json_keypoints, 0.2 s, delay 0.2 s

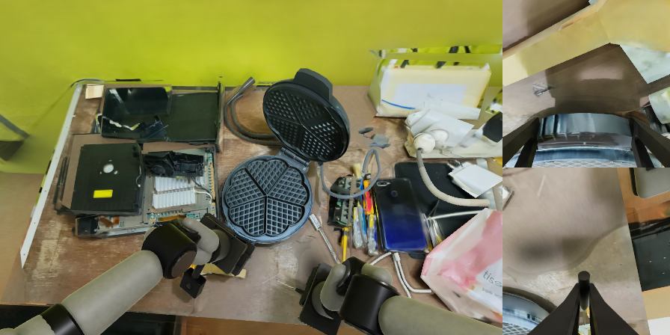R 379 -32 62, 10 24 -96, -93 36 -1, 8. L 482 131 36, 31 -20 -93, 54 84 0, 74. Camera 320 15 773, 41 11 -90, 7 -99 -9
{"right": {"points": [367.0, -61.7, 177.8, 391.8, -37.3, 62.2, 366.1, -27.4, 62.0]}, "left": {"points": [445.4, 155.3, 147.6, 507.8, 170.9, 35.8, 457.0, 91.6, 36.1]}}

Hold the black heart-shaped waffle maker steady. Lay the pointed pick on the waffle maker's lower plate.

{"right": {"points": [367.7, -62.1, 184.6, 388.8, -36.8, 68.8, 370.1, -29.6, 68.7]}, "left": {"points": [445.4, 155.3, 147.6, 503.3, 163.9, 35.8, 461.5, 98.5, 36.1]}}
